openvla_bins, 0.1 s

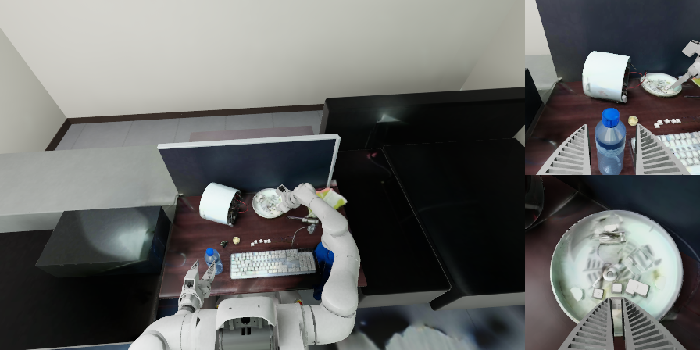R 92 196 1521, -29 32 90, 73 -53 42, 13. L -242 379 1106, 4 -34 94, 100 1 -4, 61. Camera 1339, -3 -65 -76

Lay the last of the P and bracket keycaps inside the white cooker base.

128 130 129 128 128 128 17 128 128 128 128 128 128 131
